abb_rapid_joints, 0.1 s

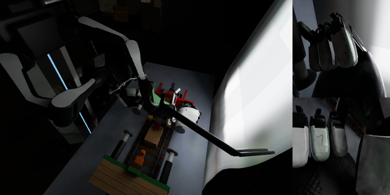R joints -18 -105 50 135 84 18, 372 117 141, 100 -9 0, 0 0 100, 28, tips 39 95 68, 40 41 73, 23 74 8, 39 72 -5, 53 72 -17. L joints 15 -114 116 75 58 25, 596 141 106, -2 35 -94, 100 7 0, 28, tips 29 -100 73, 31 -45 74, 20 -74 9, 32 -73 -5, 47 -73 -20. Camera 619 -317 679, -32 60 -73, 88 47 0
T_ROB_R: MoveAbsJ [-17.6,-105.2,50.4,134.8,83.8,18.1], vmax, fine, tool0;
T_ROB_R: g_MoveTo 28.3;
T_ROB_R: Set_thumb [39.0,95.1,67.7];
T_ROB_R: Set_index [39.9,41.2,72.9];
T_ROB_R: Set_middle [23.4,73.7,8.3];
T_ROB_R: Set_ring [38.7,71.8,-4.9];
T_ROB_R: Set_little [52.8,72.4,-16.6];
T_ROB_L: MoveAbsJ [14.9,-114.2,115.5,74.6,58.4,25.1], vmax, fine, tool0;
T_ROB_L: g_MoveTo 28.0;
T_ROB_L: Set_thumb [28.6,-100.0,72.7];
T_ROB_L: Set_index [30.9,-45.2,74.1];
T_ROB_L: Set_middle [19.5,-73.9,8.9];
T_ROB_L: Set_ring [32.0,-72.9,-4.8];
T_ROB_L: Set_little [47.4,-72.7,-19.8];

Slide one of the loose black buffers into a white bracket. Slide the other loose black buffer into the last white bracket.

T_ROB_R: g_MoveTo 0.4;
T_ROB_R: Set_thumb [39.1,95.0,67.7];
T_ROB_R: Set_index [39.9,41.3,72.8];
T_ROB_R: Set_middle [23.3,73.7,8.2];
T_ROB_R: Set_ring [38.6,71.8,-5.0];
T_ROB_R: Set_little [52.8,72.4,-16.7];
T_ROB_L: MoveAbsJ [15.5,-114.9,116.5,74.8,57.9,24.5], vmax, fine, tool0;
T_ROB_L: g_MoveTo 0.3;
T_ROB_L: Set_thumb [28.5,-100.1,72.7];
T_ROB_L: Set_index [30.9,-45.1,74.1];
T_ROB_L: Set_little [47.3,-72.7,-19.9];
